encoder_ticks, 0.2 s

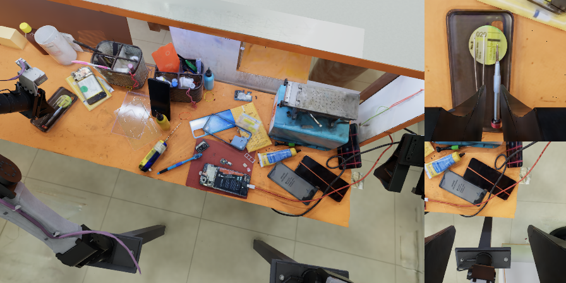R joints -12 84 111 -86 -6 -9, 275 -356 326, 51 0 -86, -1 -100 0, 87. L joints 43 131 106 -46 32 62, 408 609 49, 56 -19 -81, -39 -92 -5, 16. Camera 154 1 774, 28 4 -96, 15 -99 0
1917,3007,3311,1064,1984,1941,87,2540,3539,3258,1520,2407,2749,16

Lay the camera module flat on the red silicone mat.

1917,3007,3311,1064,1984,1941,87,2540,3515,3258,1520,2405,2750,15
